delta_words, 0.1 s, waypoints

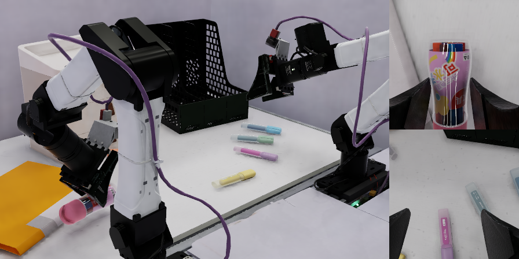R 168 427 1320, -80 39 45, 58 30 76, 82. L -204 526 950, 37 77 52, 79 3 -61, 45. Camera 580, 0 37 93, 100 0 0

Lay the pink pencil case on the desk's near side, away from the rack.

R right 0 L right 6 down 6 near 8 tipaway 1 cw 1 tipright 2 close 45
